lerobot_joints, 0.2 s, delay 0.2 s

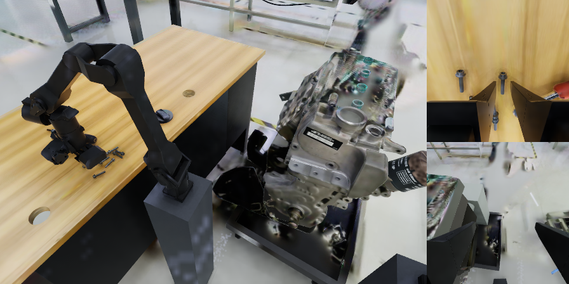R joints -1 71 73 -44 0 1, 354 -315 276, 75 -1 -66, -3 -100 -1, 86. L joints 98 102 61 -48 0 -71, -38 607 16, 0 0 -100, 21 98 0, 20. Camera -325 40 618, 62 31 -72, 43 -90 -1
{"right_j1.pos": -0.7, "right_j2.pos": 70.6, "right_j3.pos": 72.7, "right_j4.pos": -43.5, "right_j5.pos": 0.2, "right_j6.pos": 1.1, "right_grip.pos": 100, "left_j1.pos": 97.6, "left_j2.pos": 102.3, "left_j3.pos": 60.8, "left_j4.pos": -48.4, "left_j5.pos": -0.1, "left_j6.pos": -70.6, "left_grip.pos": 23}

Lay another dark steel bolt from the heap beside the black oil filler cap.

{"right_j1.pos": -0.7, "right_j2.pos": 70.6, "right_j3.pos": 72.7, "right_j4.pos": -43.5, "right_j5.pos": 0.2, "right_j6.pos": 1.1, "right_grip.pos": 100, "left_j1.pos": 97.7, "left_j2.pos": 103.1, "left_j3.pos": 60.8, "left_j4.pos": -48.2, "left_j5.pos": 0.1, "left_j6.pos": -70.5, "left_grip.pos": 0}
